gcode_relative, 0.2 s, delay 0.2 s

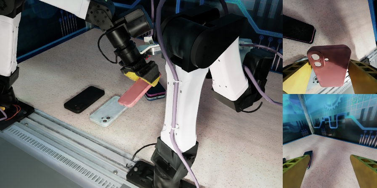R 376 -295 178, 76 65 -6, 64 -76 -11, 92. L 226 -110 126, 23 -43 -87, -38 -87 33, 75. Camera -371 -460 556, 70 43 -57, 53 -85 1

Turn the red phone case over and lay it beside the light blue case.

T1 G91 G1 X-0.2 Y0.3 Z-0.7 A0.0 B0.1 C0.2 S93.0
T2 G91 G1 X-6.0 Y-15.0 Z-28.3 A5.7 B5.6 C6.0 S34.5
